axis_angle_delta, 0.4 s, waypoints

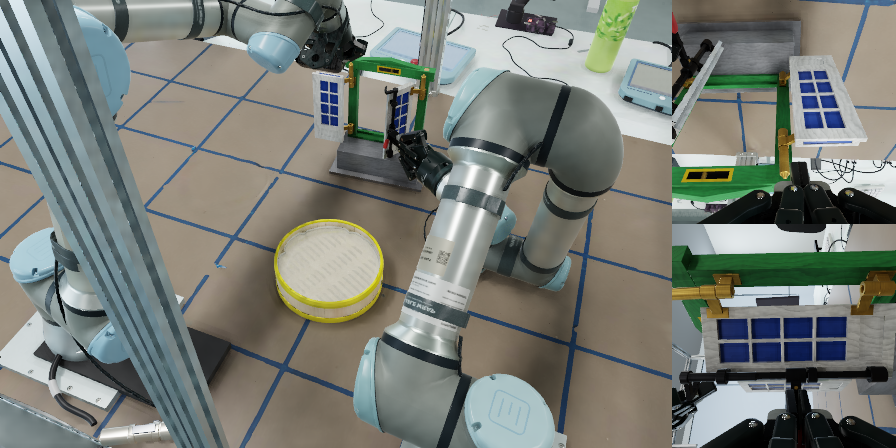R 576 -37 169, 56 83 0, 0 0 -100, 6. L 616 104 301, 54 5 -84, -8 100 0, 0. Camera -367 -279 928, 63 26 -73, 37 -93 0

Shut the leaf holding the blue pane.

right position: 0.0 0.0 0.0; rotation: 0.93 0.35 0.12 0.1; gripper: 0.0
left position: 3.9 5.0 -4.5; rotation: -0.10 1.00 0.00 13.0; gripper: 0.0
